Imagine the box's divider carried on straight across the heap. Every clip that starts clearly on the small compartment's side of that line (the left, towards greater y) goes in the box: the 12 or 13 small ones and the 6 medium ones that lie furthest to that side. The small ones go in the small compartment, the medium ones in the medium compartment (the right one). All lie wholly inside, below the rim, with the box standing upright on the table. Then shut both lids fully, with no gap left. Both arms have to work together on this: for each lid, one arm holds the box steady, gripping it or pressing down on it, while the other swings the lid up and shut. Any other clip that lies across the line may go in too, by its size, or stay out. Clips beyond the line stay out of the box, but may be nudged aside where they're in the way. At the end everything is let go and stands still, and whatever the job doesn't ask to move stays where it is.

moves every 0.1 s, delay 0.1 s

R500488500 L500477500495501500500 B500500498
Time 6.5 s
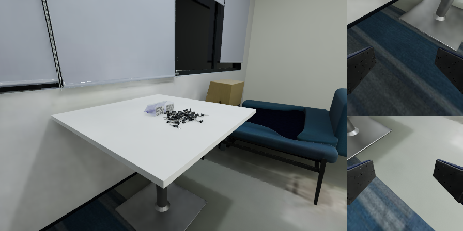C517 R596690371498567574600500503086e602641242 L405693369499567574600500501086e401641241 E500517

R498477500498499500500 L501453500490502500500
R498472500 L502441503490502500500
R498472500498499501500 L502444501490501500500
R498473500497499501500 L501443502490502500500
R498472501 L502443502489502500500
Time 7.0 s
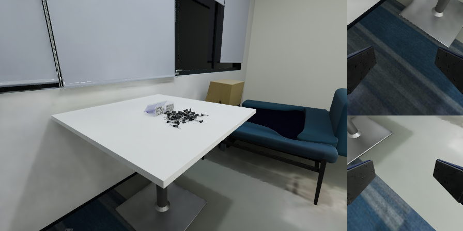C517 R596678371498569572600500504086e602641245 L404670368500580560600500500086e396638257 E500517

R498471501498500500500 L502442502489502500500
R498472500 L502442502490502500500
R498471500498499500500 L501442503490502500500
R498472500 L501442502490502500500
R498471501498499500500 L501442502490502500500
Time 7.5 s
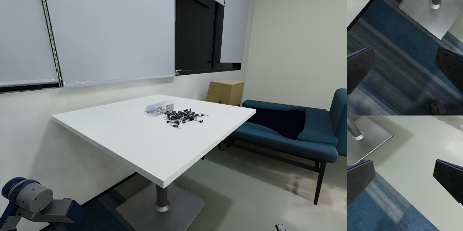C517 R596663370498572570600499504086e604640253 L405641367501591542600500497086e395622288 E500517

R497472500497499500500 L501442502490502501500
R498471501 L501442502490501501500
R498472500498499501500 L502443502490501500500
R498472500 L502448502492502500500
R498471501498499500500 L502452501495502500500
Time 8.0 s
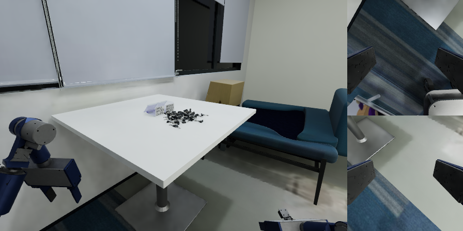C517 R596648371497574567600500505086e606636265 L405612367501597523600500495086e398595310 E500517

R498471500 L502458500497502500500
R498471500498499500500 L503463501498502501500
R497472500497499500500 L503468501
R497471501 L503471500499501500500
R498471501498499501500 L502473500e496473504
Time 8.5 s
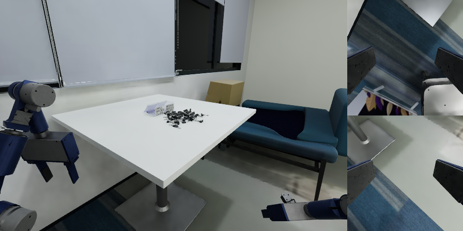C517 R596633371497577564600499506086e607630279 L406592367501599517600500492086e400576317 E500517

R498471500 L502473501e494473503
R498471500498499500500 L502473500500501500500
R498471500 L502473500
R497471500498499500500 L502473500500502500500
R497472500497499500500 L503474500
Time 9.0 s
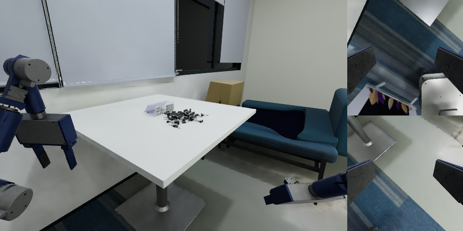C517 R596618371496579562600500506086e608619292 L407579366502599516600500491086e400562319 E500517

R498470500 L503472500
R498469500498498500500 L502472500500501500500
R497469499 L502472500
R497470499498499500500 L503473500501502500500
R498482500 L502482501499501500500
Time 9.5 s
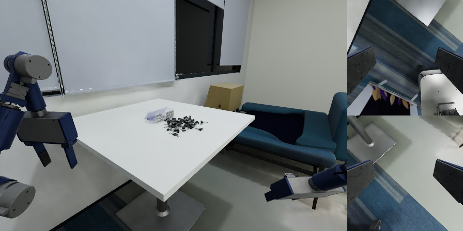C517 R595615371497581559600500506086e607616296 L408578368502599515599500488086e400562321 E500517

R498481500498499500500 L501481501
R498476499 L502476501499501500500
R497470500498499501500 L503472500
R496470499497499500500 L502473500501502500500
R497481499 L501482501499501500500
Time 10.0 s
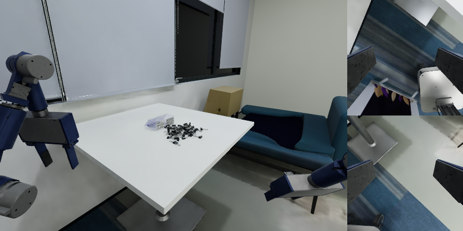C517 R592615368496583556600500507086e604615294 L406579363502599515599500486086e399563317 E500517

R496481499 L501481501
R495476497498498501500 L502476500499501500500
R494470497498498500500 L503472500
R493470497498499500500 L502473500501501500500
R494482498 L501482501499501500500
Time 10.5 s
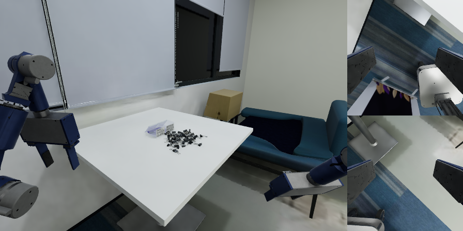C517 R595614371496584554600499508086e608612300 L410578366502599514599500485086e403562320 E500517

R493482498498499500500 L502482501
R491476496497499500500 L502476501499501500500
R490470496 L502472501
R489472495498498500500 L502473500501502500500
R492483497 L502482501499501500500
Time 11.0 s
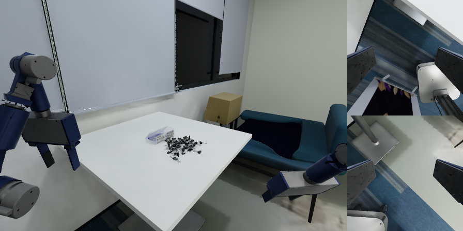C518 R590615371495586551599499510086e606612303 L409579365502599513599500485086e403563319 E500517

R491483497498499500500 L502482501498501501500
R488477495 L502476500
R486472494498498500500 L502472500
R485473493497498500500 L502472500501501500500
R490484496 L502482501499501500500
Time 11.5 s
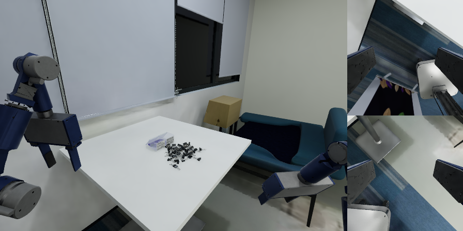C517 R590611367496588548599499510086e607607302 L415576365502599512598500482086e408559320 E500517

R490484496 L501482501
R486479493498499500500 L502476500499501500500
R483474492 L503472500
R483474492498499500500 L502473500501502500500
R489485495 L501482501499501500500
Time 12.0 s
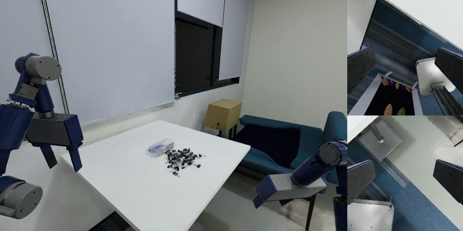C517 R580616364496589545599499511086e599610302 L412579364502599511598500481086e404562319 E500517

R489484495498499500500 L501481501
R485479493 L502476501499501500500
R482474492498498500500 L503472501
R482475492498498500500 L503473500501502500500
R489485495 L502482501499501500500
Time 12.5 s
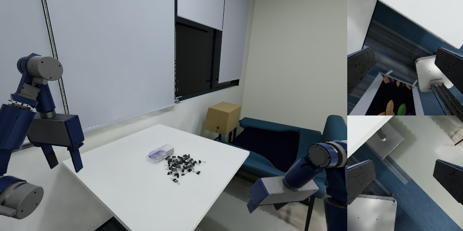C518 R576613363496590543599499512086e598607305 L415575366502599511598500480086e408558321 E500517

R489484495498499500500 L501482501
R486479493 L502476500499501500500
R483474492498498500500 L503472500
R483475492497498500500 L502473500501502500500
R489484495 L501482501499501500500
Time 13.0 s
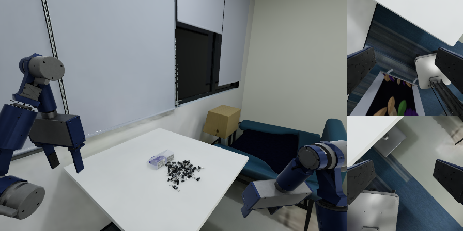C518 R569619359496592540599499513086e593612303 L415580364502600510598500478086e407563320 E500517

R489484495 L501481501
R485479492498499500500 L502476501499501500500
R489484495e498481502 L502483501
R495494498e502492502 L501493501
R498499499
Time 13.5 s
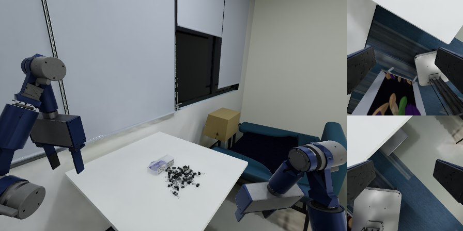C518 R564621357496592538599500512086e590611303 L416581365502600508597500476086e408563322 E500517

R498499499
R498499499
R498499499
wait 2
B504496503
B507493507
B511490509
B514488510
B515487511
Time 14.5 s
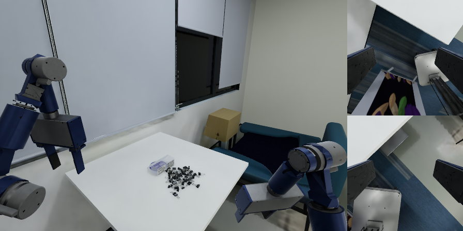C518 R563622356496593538599499513086e589612302 L415582363502600508597500476086e406563320 E500517

B515487512
B515487512
B515487512
B515487512
B515487512
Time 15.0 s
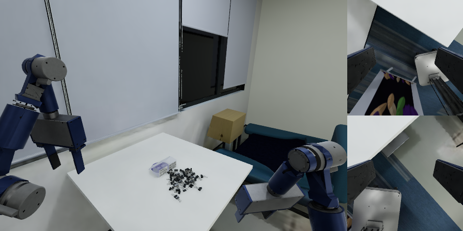C517 R563620357496593538599499513086e590611304 L415580365502600508597500476086e407562321 E500517

B515487512
B515487512
B515487512
B515487512
B515487512
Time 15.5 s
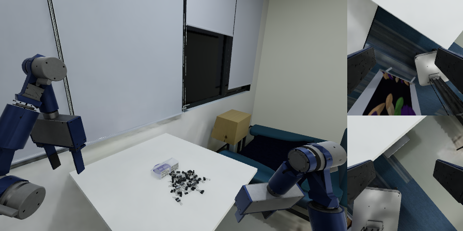C518 R562622355496593538599499513086e589612302 L414582363502600508597500476086e406563320 E500517

B515487512
B515487512
B515487512
B515487512
B515487512
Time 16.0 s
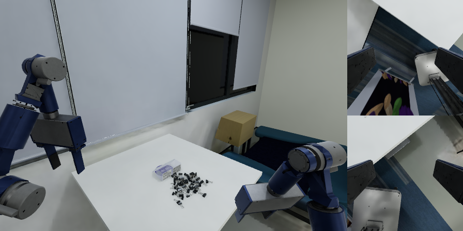C517 R563622352496593538599499513086e590613298 L415582360502600508597500476086e407564316 E500517

B515487512
B515487512
B515487512
B514487512
B514487512
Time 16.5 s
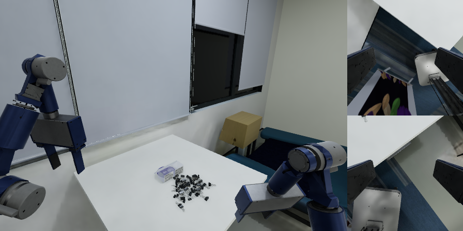C517 R562621357495593538599499514086e589612304 L414581364502600508597500477086e406563320 E500517

B514487512
B515487512
B515487511
B515487512
B515487512
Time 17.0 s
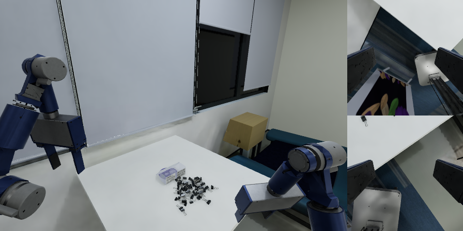C517 R565622357496593538599499513086e591613303 L417582365502600508597500476086e408564321 E500517

B515487512
B515487512
B515487512
B515487512
B515487512
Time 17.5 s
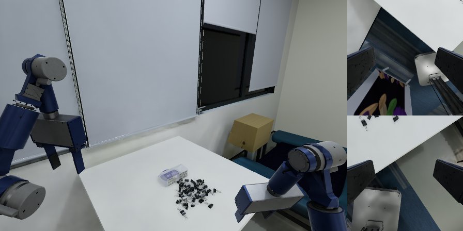C517 R558618356496593538599499512086e584608302 L409577365502600508597500476086e401559321 E500517

B515487512
B515487512
B515487512
B514487512
B514487512
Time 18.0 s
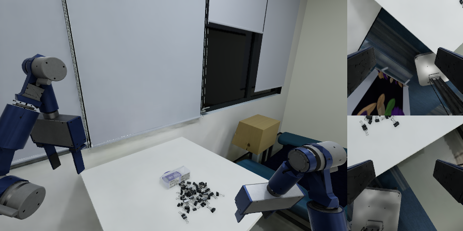C518 R563620357496593538599499512086e589610303 L415579366502600508597500476086e407561322 E500517

B514487512
B515487512
B515487512
B515487511
B515487512
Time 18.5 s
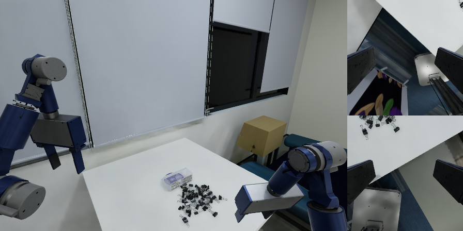C518 R564622356496593538599499513086e590612302 L415581364502600508597500476086e407563320 E500517

B515487512
B515487512
B515487512
B515487512
B514487512
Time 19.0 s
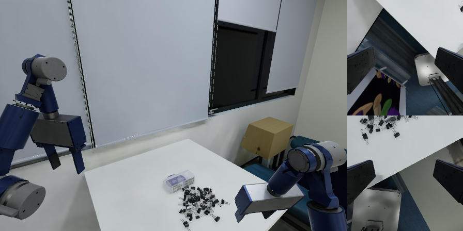C518 R564619357496593538599499513086e591609303 L416579365502600508597500476086e408560321 E500517

B514487512
B514487512
B515487512
B515487512
B515487512
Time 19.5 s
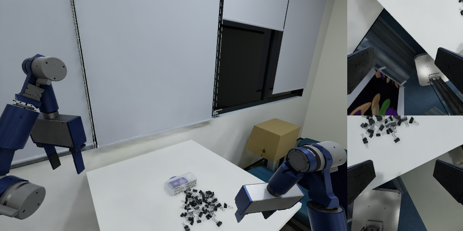C517 R562621360496593538599499513086e589611306 L414581368502600508597500476086e406562324 E500517

B515486512
B515486512
B515486512
B515487512
B514487512
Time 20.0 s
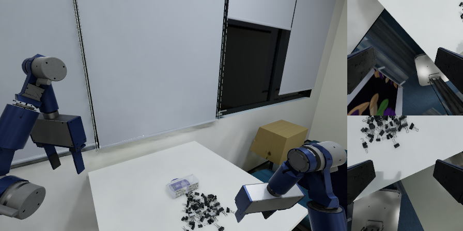C517 R564624354496593538599499511086e590615300 L416584364502600508597500475086e407566320 E500517

B514487511
B514487512
B514487512
B515487512
B515487512
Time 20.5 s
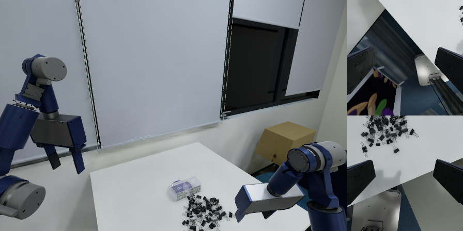C517 R562620357496593538599499512086e589610303 L414580365502600508597500476086e406561322 E500517

B515487512
B515487512
B514487512
B514487512
B514486512
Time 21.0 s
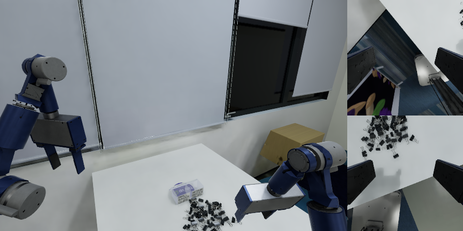C517 R563623357496593538599499513086e589613303 L415582365502600508597500476086e406564321 E500517

B515486512
B515486512
B515487512
B515487512
B514487512
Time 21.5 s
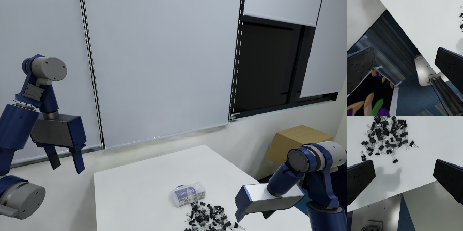C518 R566622359496593538599499513086e592613305 L417582366502600508597500476086e409563323 E500517

B514487512
B514487512
B515487512
B515487512
B515486511
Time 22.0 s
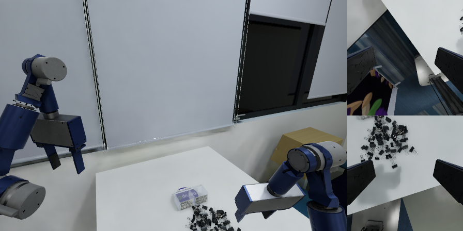C518 R563623356496593538599499513086e589613303 L415582365502600508597500476086e407564321 E500517

B515486512
B514486512
B514487512
B514487512
B514487512
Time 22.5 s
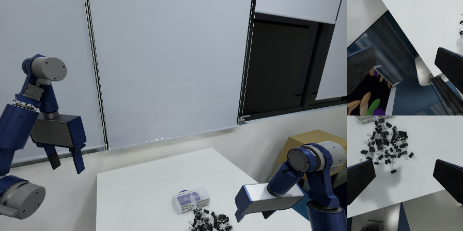C518 R563621359495593538599499514086e590611306 L415581366502600508597500477086e407562322 E500517

B515487512
B515487512
B515487512
B514486512
B514486512
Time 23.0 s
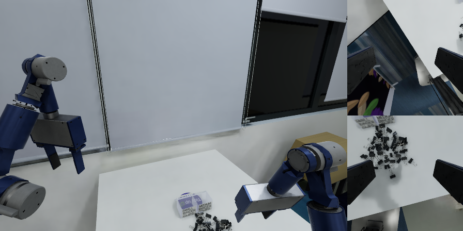C517 R566618358495593538599499513086e593608304 L418578365502600508597500477086e409559321 E500517

B514486512
B514487512
B515487512
B515487512
B515487512
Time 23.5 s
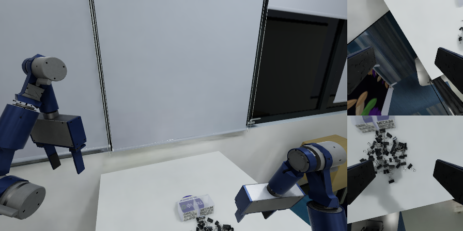C517 R563623352496593538599499512086e589613298 L414582360502600508597500476086e406564317 E500517

B514486512
B514486512
B514486512
B514487512
B515487511
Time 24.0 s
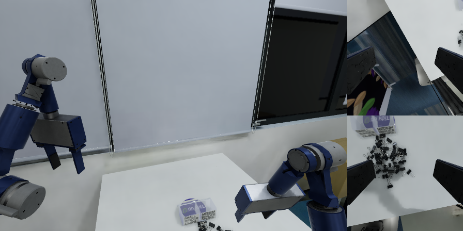C517 R563620357495593538599499514086e590611303 L415580363502600508597500477086e407562320 E500517

B514487511
B514487512
B514487512
B514487512
B515486512
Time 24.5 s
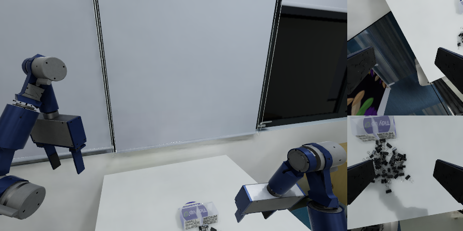C517 R563622362495593538599499514086e590612309 L415582369502600508597500477086e407563325 E500517

B515486512
B515486512
B515486512
B514487512
B514487512
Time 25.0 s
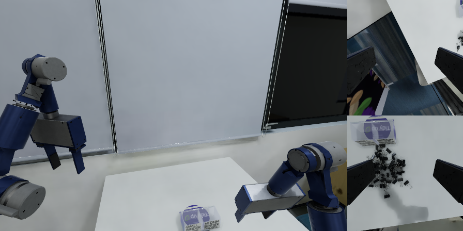C518 R561619356496593538599499513086e588610302 L413579364502600508597500476086e405561320 E500517

B514487512
B514487512
B514486512
B514486512
B514486512
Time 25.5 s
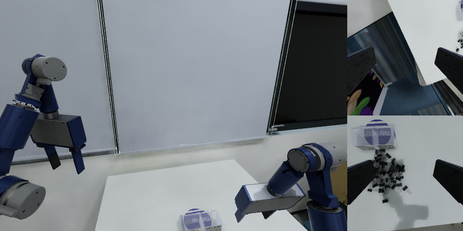C518 R562622359496593538599499513086e589612305 L414581367502600508597500476086e406563323 E500517

B514487512
B514487512
B514487512
B514487512
B515486512
